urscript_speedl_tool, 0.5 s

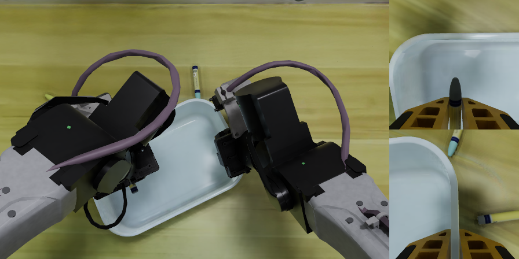R 45 594 147, -32 86 39, 89 14 43, 5. L -123 562 96, -8 99 14, 90 1 43, 9. Camera 647, -2 96 26, 100 2 0

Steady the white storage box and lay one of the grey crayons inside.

speedl(in_tool([0.000, 0.000, 0.000, 0.00, 0.00, 0.00]), a=5) # right
rq_move(255) # right
speedl(in_tool([-0.023, -0.002, 0.069, -0.01, 0.00, 0.00]), a=5) # left
rq_move(255) # left
